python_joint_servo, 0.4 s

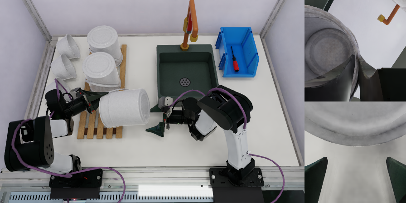R joints 38 119 27 82 -46 -5, 231 25 47, 10 99 -12, 99 -10 -3, 86. L joints 10 83 16 49 62 -108, 290 195 166, 61 -78 -14, 50 24 83, 4. Camera -171 1 943, 48 1 -88, 0 -100 -1
right.servo_j([0.663, 2.077, 0.475, 1.439, -0.802, -0.080])
right.gripper.move(0.086)
left.servo_j([0.181, 1.446, 0.283, 0.861, 1.078, -1.879])
left.gripper.move(0.004)

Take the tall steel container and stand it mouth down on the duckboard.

right.servo_j([0.663, 2.066, 0.471, 1.448, -0.804, -0.088])
right.gripper.move(0.087)
left.servo_j([0.181, 1.448, 0.283, 0.861, 1.079, -1.879])
left.gripper.move(0.000)
